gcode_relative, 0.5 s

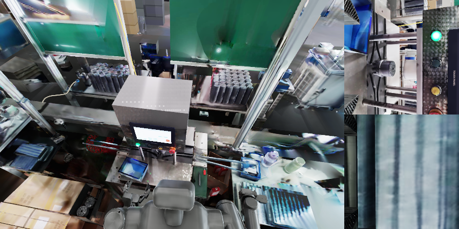R 216 -516 15, -3 -13 -99, -99 16 1, 105. L 264 224 319, 95 -16 -26, -17 -99 0, 105. Camera -106 -2 1402, 66 3 -75, 3 -100 -1

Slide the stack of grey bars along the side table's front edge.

T1 G91 G1 X0.1 Y-11.2 Z0.9 A-0.2 B-0.2 C0.3 S105.2
